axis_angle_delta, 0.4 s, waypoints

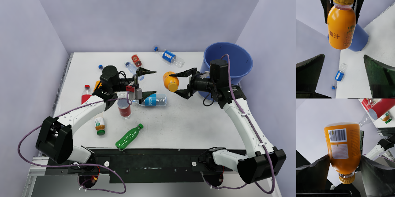R 266 -92 336, 42 83 -36, -61 -3 -79, 62. L 292 -16 308, 1 -100 2, -63 -2 -78, 85. Camera -174 15 951, 51 0 -86, -1 -100 0

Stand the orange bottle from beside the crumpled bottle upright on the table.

right position: -0.4 -0.1 0.6; rotation: 0.61 -0.76 0.21 1.0; gripper: 2.1
left position: -0.1 -0.1 0.7; rotation: -0.39 -0.92 -0.02 2.1; gripper: 8.6
